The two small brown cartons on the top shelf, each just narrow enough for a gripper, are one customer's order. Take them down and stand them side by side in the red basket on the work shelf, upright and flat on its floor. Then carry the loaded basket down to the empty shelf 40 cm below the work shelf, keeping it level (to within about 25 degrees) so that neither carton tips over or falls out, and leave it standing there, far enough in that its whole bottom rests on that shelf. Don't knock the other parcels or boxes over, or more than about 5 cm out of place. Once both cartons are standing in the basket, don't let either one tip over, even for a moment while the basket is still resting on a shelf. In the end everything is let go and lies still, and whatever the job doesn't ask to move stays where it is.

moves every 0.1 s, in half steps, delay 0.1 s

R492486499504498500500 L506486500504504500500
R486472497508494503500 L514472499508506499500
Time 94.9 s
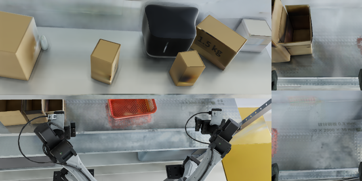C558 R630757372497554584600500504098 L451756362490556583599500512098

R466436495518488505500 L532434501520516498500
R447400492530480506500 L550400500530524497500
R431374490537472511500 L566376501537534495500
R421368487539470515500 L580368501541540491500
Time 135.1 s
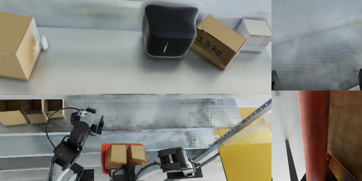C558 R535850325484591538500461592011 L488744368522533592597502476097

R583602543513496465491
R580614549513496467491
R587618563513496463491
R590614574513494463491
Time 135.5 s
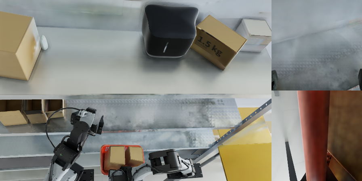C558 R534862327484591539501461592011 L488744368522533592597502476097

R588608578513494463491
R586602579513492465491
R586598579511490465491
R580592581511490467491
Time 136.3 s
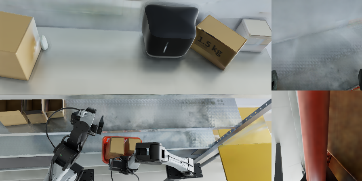C558 R534881348486590542503458591011 L488744368522533592597502476097

R578570577505490466491
R584566579503490466491
R580562571501490466491
R573556566499488468491
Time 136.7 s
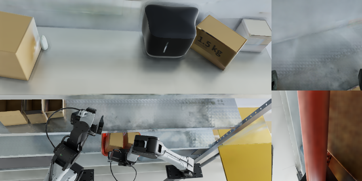C558 R534886362487589544502456590011 L488744368522533592597502476097

R565556564497488470491
R562554553494488471491
R561560543492488473491
R562566527490488473491
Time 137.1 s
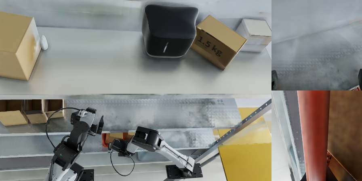C558 R534888377489587547502453588011 L488744368522533592597502476097

R561568511488488475491
R561574495488488475491
R560574483486490477491
R556572479488490479491
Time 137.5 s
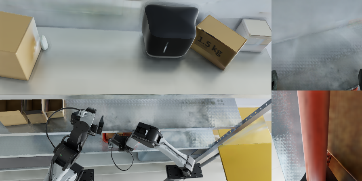C558 R534891385491587548500452588011 L488744368522533592597502476097

R554564472488492481491
R554562472488492481491
R553562470487494483491
R553564470489494483491
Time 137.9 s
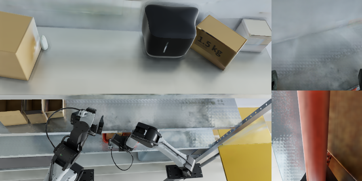C558 R534894386491588547498453588011 L488744368522533592597502476097

R555562468489494483491
R557560467488494481491
R557558467488494481491
R555554468487496483491
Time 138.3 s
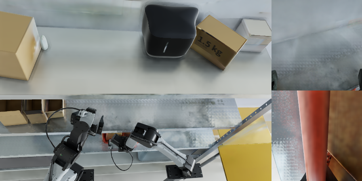C558 R534896386491588547497453588011 L488744368522533592597502476097

R557550469487496483491
R559550467487496483491
R559550467488496481491
R559550467490496481491
R559550467490496481491
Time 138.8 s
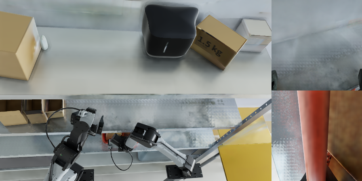C558 R534897386491588547497453588011 L488744368522533592597502476097

R555544466489496483491
R544530474491496485491
R532520479491498491491
R526518482493500493491
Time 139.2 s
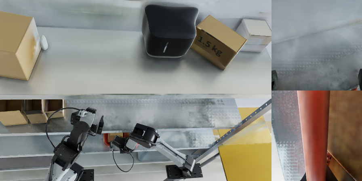C558 R538901385494589545493454589011 L488744368522533592597502476097

R523516484492502495491
R519514486492502495491
R517514487494504498491
R515512487494504498491
